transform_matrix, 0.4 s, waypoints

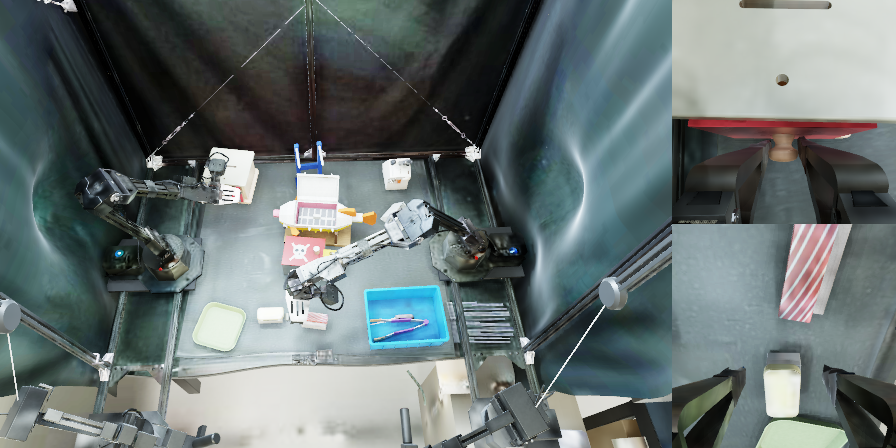R -185 81 66, 0 20 -98, -100 0 0, 57. L 230 308 55, 57 -8 -82, -14 -99 0, 22. Camera -690 -14 1340, 53 -3 -85, -4 -100 1
right matrix: 0.001 -1.000 -0.003 -0.185 -0.980 -0.001 0.201 0.081 -0.201 0.003 -0.980 0.066; gripper: 0.057
left matrix: 0.810 -0.138 0.569 0.230 -0.112 -0.990 -0.081 0.308 0.575 0.002 -0.818 0.055; gripper: 0.022

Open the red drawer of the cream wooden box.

right matrix: -0.006 -1.000 -0.002 -0.185 -0.979 0.006 0.203 0.081 -0.203 0.003 -0.979 0.066; gripper: 0.058
left matrix: 0.816 -0.138 0.562 0.180 -0.114 -0.990 -0.078 0.315 0.567 0.000 -0.823 0.055; gripper: 0.012
